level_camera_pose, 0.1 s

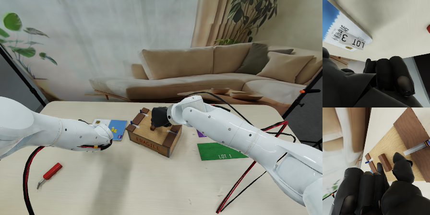R 3 546 472, 15 93 34, 91 1 -42, 41, tips -13 -127 197, -11 -177 194, -20 -127 109, -5 -129 101, 11 -125 93. L -394 634 468, 1 83 55, -100 -2 4, 84, tips -56 81 191, -50 179 194, -33 122 110, -15 126 104, -3 128 97. Camera 704, -1 70 72, 100 1 0
R501636368515593534591501458041t500500500i500500500m500500500r500500500l500500500 L402659367501583555400498504084t500500500i500500500m500500500r500500500l500500500

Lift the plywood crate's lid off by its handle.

R497636368514594531590500457041 L402659367501583555400498504087
